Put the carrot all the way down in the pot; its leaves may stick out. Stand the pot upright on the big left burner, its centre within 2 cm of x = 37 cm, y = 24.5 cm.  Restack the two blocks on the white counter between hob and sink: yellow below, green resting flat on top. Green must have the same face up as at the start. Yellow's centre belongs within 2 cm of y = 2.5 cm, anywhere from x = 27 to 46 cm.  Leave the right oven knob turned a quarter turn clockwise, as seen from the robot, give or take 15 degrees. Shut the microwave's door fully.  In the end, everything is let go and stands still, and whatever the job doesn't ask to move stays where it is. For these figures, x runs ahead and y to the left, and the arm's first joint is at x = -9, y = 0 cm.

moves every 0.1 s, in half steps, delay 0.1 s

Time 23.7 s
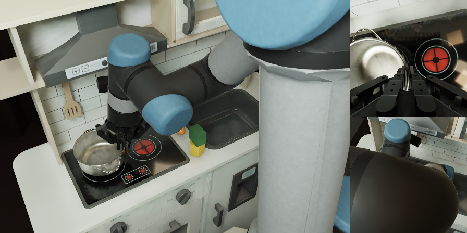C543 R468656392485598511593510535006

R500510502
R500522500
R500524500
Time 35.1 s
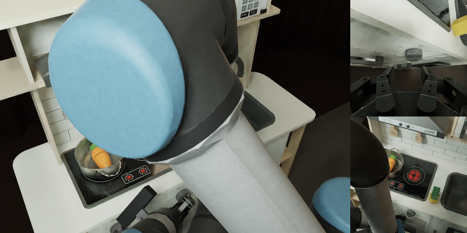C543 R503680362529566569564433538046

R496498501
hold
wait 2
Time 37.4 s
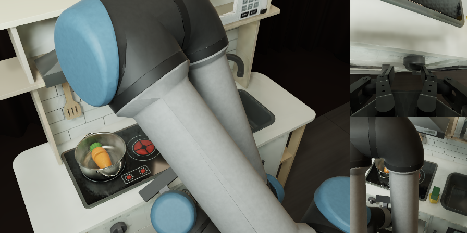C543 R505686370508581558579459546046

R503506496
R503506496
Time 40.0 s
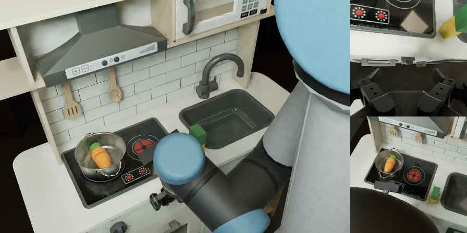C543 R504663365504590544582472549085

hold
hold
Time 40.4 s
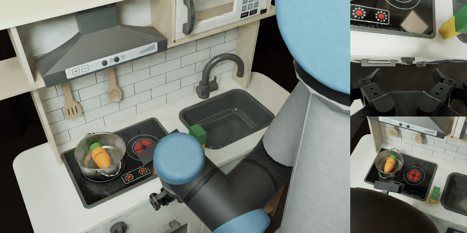C543 R504663365504590544582472549085

hold
hold
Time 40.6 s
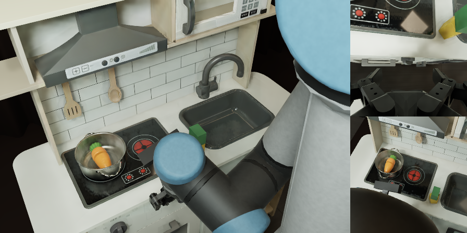C543 R504663365504590544582472549085

hold
hold
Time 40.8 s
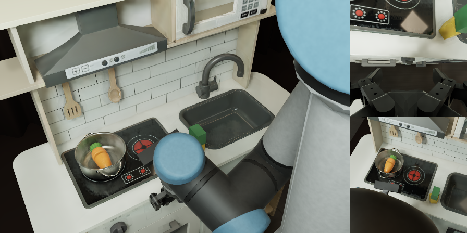C543 R504663365504590544582472549085

done
